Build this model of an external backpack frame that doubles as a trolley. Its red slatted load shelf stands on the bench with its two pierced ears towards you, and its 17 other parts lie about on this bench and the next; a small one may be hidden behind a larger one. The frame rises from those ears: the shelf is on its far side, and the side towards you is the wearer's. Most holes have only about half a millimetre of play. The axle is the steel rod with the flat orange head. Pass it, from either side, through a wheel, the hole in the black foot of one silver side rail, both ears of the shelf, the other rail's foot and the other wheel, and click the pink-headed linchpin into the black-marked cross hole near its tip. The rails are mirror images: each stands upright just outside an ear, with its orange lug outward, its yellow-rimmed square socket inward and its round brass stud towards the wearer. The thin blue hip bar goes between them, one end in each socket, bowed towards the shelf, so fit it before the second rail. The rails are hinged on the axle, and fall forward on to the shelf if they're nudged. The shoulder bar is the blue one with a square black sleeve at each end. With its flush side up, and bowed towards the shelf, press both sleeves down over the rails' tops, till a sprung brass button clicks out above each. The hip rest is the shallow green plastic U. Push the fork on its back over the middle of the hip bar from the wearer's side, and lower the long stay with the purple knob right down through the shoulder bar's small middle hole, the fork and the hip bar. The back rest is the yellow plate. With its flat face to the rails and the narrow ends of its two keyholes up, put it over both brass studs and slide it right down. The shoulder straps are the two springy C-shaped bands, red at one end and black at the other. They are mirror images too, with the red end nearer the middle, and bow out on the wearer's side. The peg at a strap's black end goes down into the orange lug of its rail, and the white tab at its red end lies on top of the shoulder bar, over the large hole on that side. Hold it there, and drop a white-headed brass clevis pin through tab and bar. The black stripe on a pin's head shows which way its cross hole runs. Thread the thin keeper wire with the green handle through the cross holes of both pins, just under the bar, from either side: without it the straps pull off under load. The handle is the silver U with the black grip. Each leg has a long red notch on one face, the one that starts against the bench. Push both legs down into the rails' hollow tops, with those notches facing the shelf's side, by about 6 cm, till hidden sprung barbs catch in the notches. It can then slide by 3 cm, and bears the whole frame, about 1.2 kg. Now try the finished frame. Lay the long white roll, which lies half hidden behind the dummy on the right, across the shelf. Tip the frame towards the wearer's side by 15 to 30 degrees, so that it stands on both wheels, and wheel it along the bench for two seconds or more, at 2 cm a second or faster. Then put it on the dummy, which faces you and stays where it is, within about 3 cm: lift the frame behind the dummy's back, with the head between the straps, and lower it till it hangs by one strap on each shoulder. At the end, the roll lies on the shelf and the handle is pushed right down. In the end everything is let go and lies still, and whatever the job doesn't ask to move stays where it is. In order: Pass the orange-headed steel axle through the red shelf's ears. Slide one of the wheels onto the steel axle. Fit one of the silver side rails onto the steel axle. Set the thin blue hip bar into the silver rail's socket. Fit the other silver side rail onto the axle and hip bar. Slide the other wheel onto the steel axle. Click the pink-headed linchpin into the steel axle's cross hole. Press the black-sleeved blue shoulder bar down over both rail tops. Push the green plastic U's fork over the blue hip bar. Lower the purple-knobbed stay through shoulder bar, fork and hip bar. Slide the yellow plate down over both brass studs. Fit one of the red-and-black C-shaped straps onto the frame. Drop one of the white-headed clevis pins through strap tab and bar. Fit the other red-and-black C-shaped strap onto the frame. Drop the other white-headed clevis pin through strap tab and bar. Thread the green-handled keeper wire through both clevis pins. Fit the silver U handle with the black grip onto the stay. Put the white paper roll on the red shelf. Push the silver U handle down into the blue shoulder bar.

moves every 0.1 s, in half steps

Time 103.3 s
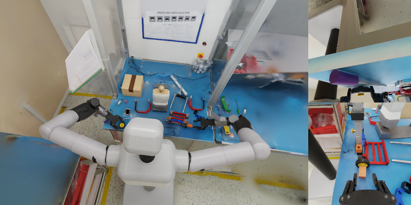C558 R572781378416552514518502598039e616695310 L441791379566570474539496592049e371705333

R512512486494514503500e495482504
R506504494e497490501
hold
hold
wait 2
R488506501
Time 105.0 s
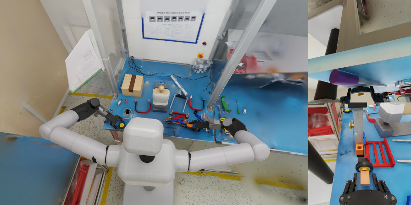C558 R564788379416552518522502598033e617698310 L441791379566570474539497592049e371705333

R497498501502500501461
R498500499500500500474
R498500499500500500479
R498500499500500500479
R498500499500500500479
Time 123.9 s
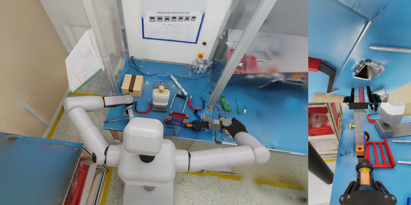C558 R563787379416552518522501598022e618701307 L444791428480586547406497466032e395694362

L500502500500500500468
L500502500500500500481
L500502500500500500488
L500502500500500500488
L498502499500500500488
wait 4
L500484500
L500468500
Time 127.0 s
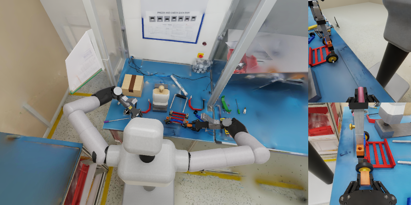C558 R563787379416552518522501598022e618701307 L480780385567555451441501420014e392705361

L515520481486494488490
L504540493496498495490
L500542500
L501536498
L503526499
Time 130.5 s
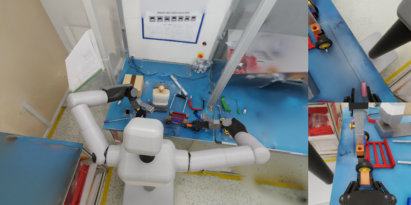C558 R563787379416552518522501598022e618701307 L481784386526592472441492420030e404686364

L511490488529506539500
L506490489531506539500
L504492488534504543500
L499492488536504542500
L496490486535506540500e587464504
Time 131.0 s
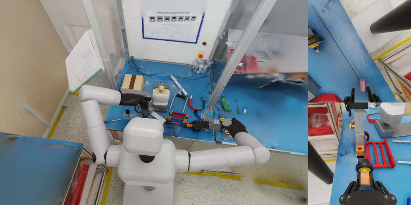C558 R563787379416552518522501598022e618701307 L481783384489599501442494419030e421674366

L496492486527504530500e569478503
L499494488520502522500
L500496496509502512500
L502498496
hold
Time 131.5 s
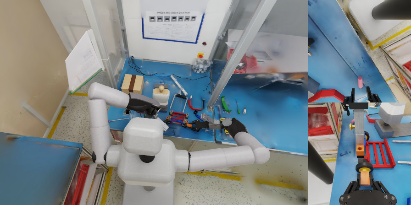C558 R563787379416552518522501598022e618701307 L481782383476596512441496419030e431671366

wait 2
L495510502
L492520502
L490530501500498500500
L489534503
L487534502
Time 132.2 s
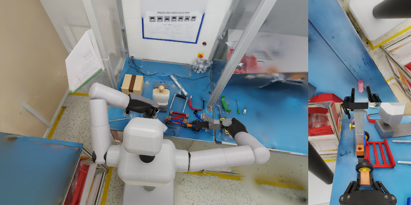C558 R563787379416552518522501598022e618701307 L480788383476596513441496419030e431674368

L490530501
L493522501
L495518502
L496510503
L497504501
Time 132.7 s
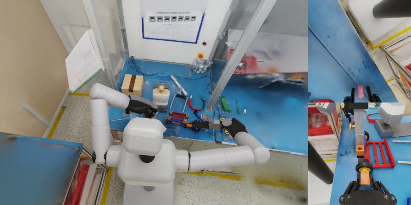C558 R563787379416552518522501598022e618701307 L479792384476596512442496419030e431677369

L497500501502498501470
L498500499500498500470
L501502498500500500482
L501502498500500500488
L499500497500500500488
L499500497500500500488
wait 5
L500484500
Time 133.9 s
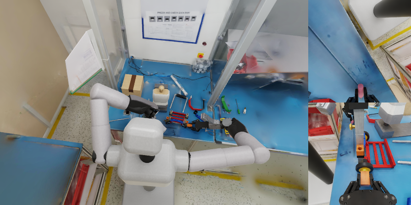C558 R563787379416552518522501598022e618701307 L478791384475596513442496418013e431676369

L500466500
L503446504
L503434504
L518454505494498485490
L533480506487494470490
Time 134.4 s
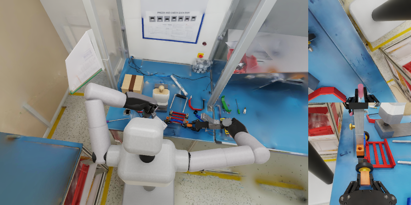C558 R563787379416552518522501598022e618701307 L480781383479597511442496419013e428670365

L545492509480488457490
L554492509476486448490
L554490509475486446490
L553490508475486446490
L553490508476486444490e423580495
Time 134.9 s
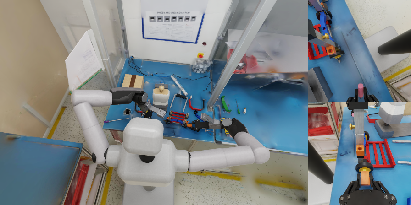C558 R563787379416552518522501598022e618701307 L495778385528595488451504413013e406684365

L548490508475486446490e431582492
L546488504475486446490
L545488506476486444490
L543488505476484444490
L540490506477484446490
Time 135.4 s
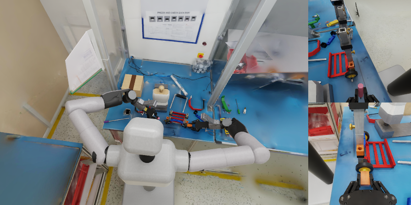C558 R563787379416552518522501598022e618701307 L508773385572565477464506407013e394703362

L539488508477486446490
L539488512477484446490
L533494518480486457490
L531496519485490465490
L529512509493494480490
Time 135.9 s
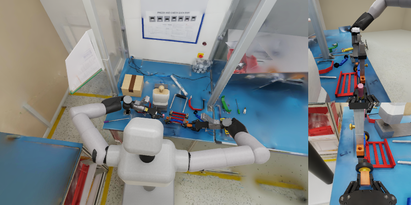C558 R563787379416552518522501598022e618701307 L517770389593528478477503403013e393718362

L523532499
L517530493
L514526496
L508516498
L503506499
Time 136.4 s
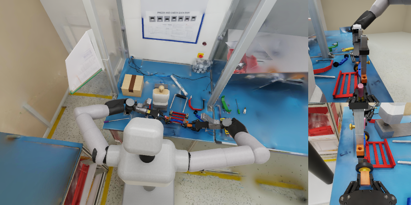C558 R563787379416552518522501598022e618701307 L521775388594527479477502403013e397722364

hold
hold
L499506502501502503490
L499510502498502504490
L500508500
L500504500
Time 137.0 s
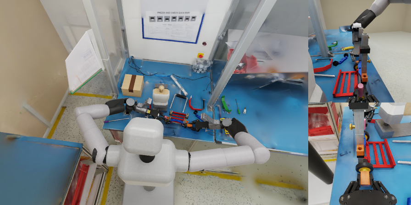C558 R563787379416552518522501598022e618701307 L520776389593528478476501403013e397722364

hold
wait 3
L500504500
L500508500
L498508499
L498508499
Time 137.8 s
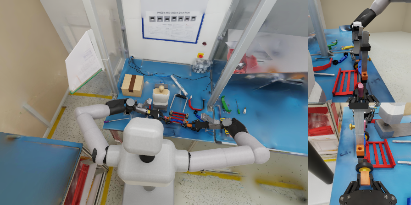C558 R563787379416552518522501598022e618701307 L520777389593528478477500403013e398722364

L500504500
hold
hold
hold
L500506500
L498512499
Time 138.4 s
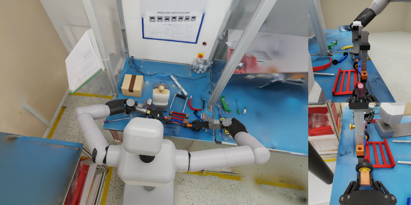C558 R563787379416552518522501598022e618701307 L520778388593528477476501403013e398723364

L498512499
L500512500
L500514500
L498512499
L498506499
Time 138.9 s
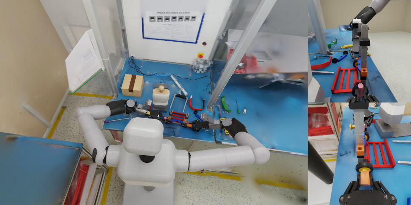C558 R563787379416552518522501598022e618701307 L520780388593528477476501403013e398724365

L497504501
L500504500
L500504500
L498502499
L498502499
L499504502
L499504502
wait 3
L498502499499500502514
L498502499499500502507
hold
hold
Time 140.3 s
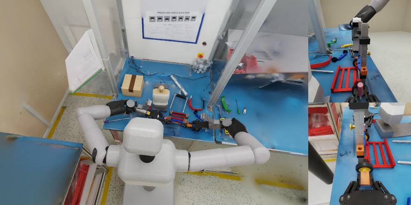C558 R563787379416552518522501598022e618701307 L520781388593528477476500403020e398724364

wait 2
L489494503
L478492506
R500500500500500500514 L467488511
R500500500500500500510 L460486510
R510494499500500500508 L465486511
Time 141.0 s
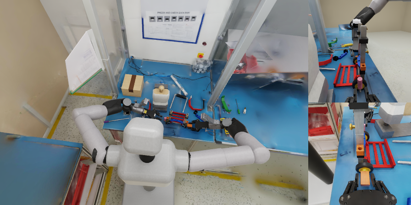C558 R563787378416552518522502598031e618701307 L513779390593529477476500403020e395722362

R521488495 L470488509
R533482497 L484492505
R539476499 L495496502
R537478499
R530482498
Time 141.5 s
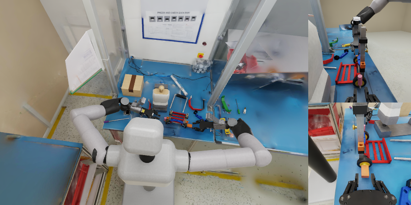C558 R570783377416551518522502598031e618700304 L510778391593529477476500403020e393721361

R518490501e495480504
R509496500e497486505
R504500500
hold
hold
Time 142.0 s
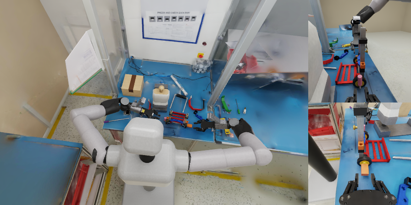C558 R572782376416552518522502598031e617697305 L510778391593528477476500403020e393721361

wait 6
R519500506499508502500e497488505
R563498518499526502500e490468518
R580502516496530498500e489462521
R550506504496514495500e493478512
R514502499
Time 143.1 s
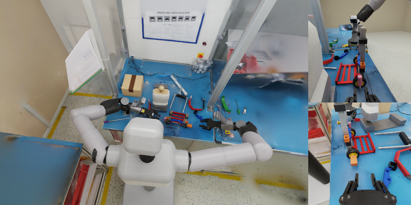C558 R583781380420551530537502593031e616692308 L510778391593528477476500403020e393721361

hold
hold
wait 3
R512500502502506501500
R524500506502512501500
R554502513500522500500
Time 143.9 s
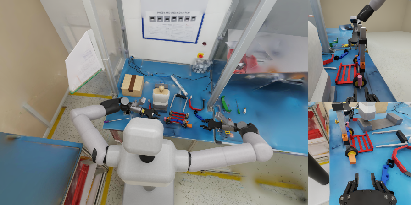C558 R585781380421551533540502592031e616691307 L510778391593528477476500403020e393721361

R577500521502530501500
R586512522501536498500e506516476
R582524521502536496500e508520477
R558518518503526499500
R539514512501518498500
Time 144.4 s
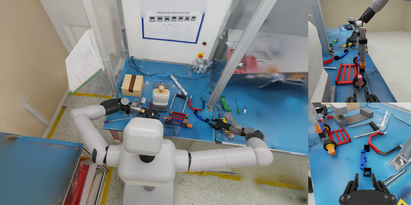C558 R604784386433551555564501577031e617694303 L510778391593528477476500403020e393721361

R521508507500510500500
R509504500
R503500499
R501500503
hold
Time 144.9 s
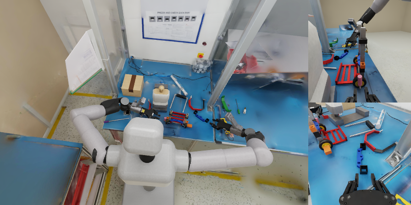C558 R606785386435551557566501575031e617695303 L510778391593528477476500403020e393721361

hold
R494506506
R487512511
R479516518
R473520520
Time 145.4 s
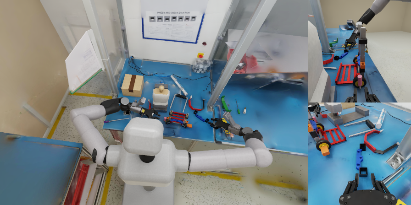C558 R603787389435551556566501575031e618698302 L510778391593528477476500403020e393721361

R476518519
R480514516
R483510514
R485508510
R493506505
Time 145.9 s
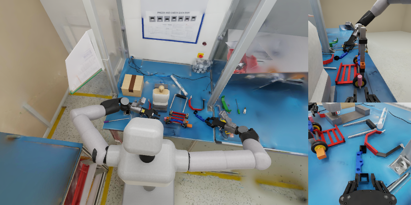C558 R599790392435551557566501575031e618703301 L510778391593528477476500403020e393721361

R496502503
R500502500500500500469
R500502500500500500469
R500502500500500500478
R500502500498500499478
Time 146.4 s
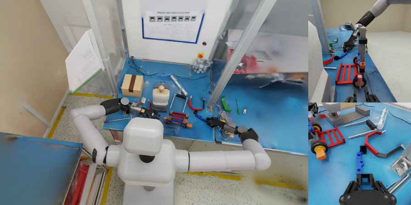C558 R599790393435550557566501575024e619703301 L510778391593528477476500403020e393721361

R501502498498502499478
hold
hold
hold
hold
R500486500
